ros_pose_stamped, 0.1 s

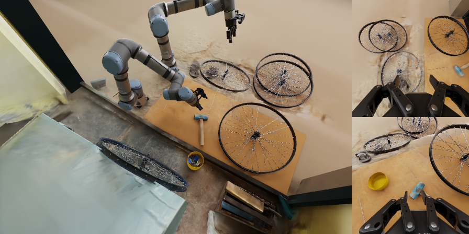R 528 -74 192, 16 47 -87, 94 -33 0, 46. L 474 453 440, 38 5 -92, 12 -99 0, 87. Camera 808 -764 1251, -30 41 -86, 81 59 0
right_pose: {position: {x: 0.5280, y: -0.0737, z: 0.1925}, orientation: {x: -0.788, y: -0.561, z: -0.207, w: 0.149}}
right_gripper: {position: 0.0461}
left_pose: {position: {x: 0.4743, y: 0.4528, z: 0.4404}, orientation: {x: -0.979, y: -0.061, z: -0.196, w: 0.013}}
left_gripper: {position: 0.0873}

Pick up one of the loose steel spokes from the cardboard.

right_pose: {position: {x: 0.5762, y: -0.0027, z: 0.1104}, orientation: {x: -0.661, y: -0.704, z: -0.176, w: 0.190}}
right_gripper: {position: 0.0314}
left_pose: {position: {x: 0.5041, y: 0.5075, z: 0.4386}, orientation: {x: -0.981, y: -0.082, z: -0.178, w: 0.014}}
